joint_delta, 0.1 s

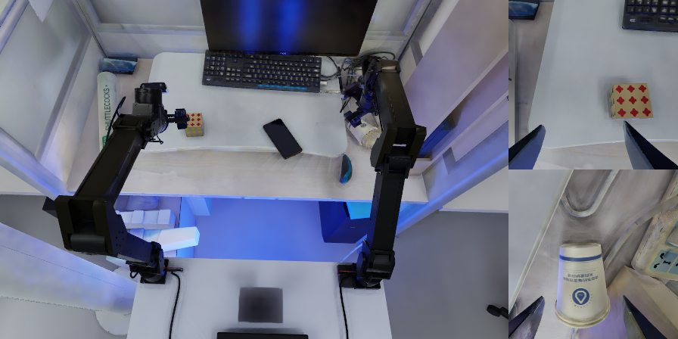R joints -3 136 130 -76 8 -35, 491 -342 91, 8 -15 -98, 52 -84 17, 74. L joints -2 81 65 -28 -7 -6, 409 294 180, 67 7 -74, 10 -100 0, 77. Camera -140 25 930, 46 0 -89, 2 -100 1

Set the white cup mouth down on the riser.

R498501497502496498499 L500497499500498499501
